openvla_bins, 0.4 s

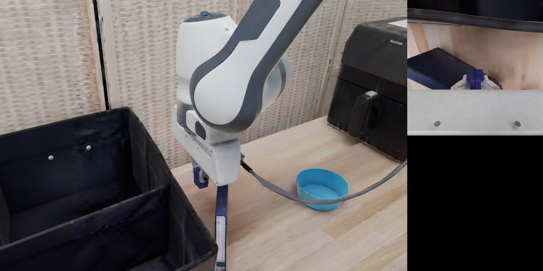R -5 84 690, -2 88 48, -45 -44 78, 0. Camera 551, 2 -87 -50

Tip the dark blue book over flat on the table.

145 128 127 128 127 129 0
